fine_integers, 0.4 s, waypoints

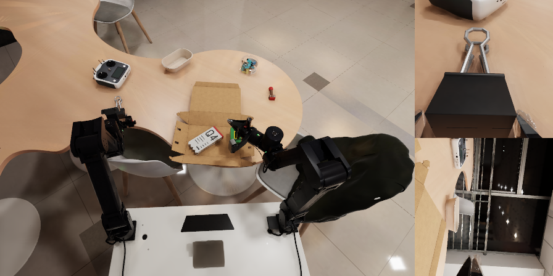R 363 -111 170, 67 74 0, 0 1 100, 0. L 527 415 11, 93 18 -33, 19 -98 0, 71. Camera -145 12 875, 53 -3 -85, -5 -100 1
36332,-11072,16994,6827,17980,17849,0,52715,41543,1100,-24648,-2354,-17440,7061

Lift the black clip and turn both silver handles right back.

36459,-11104,16977,6855,17954,17812,0,52725,41509,1107,-24648,-2354,-17440,5045
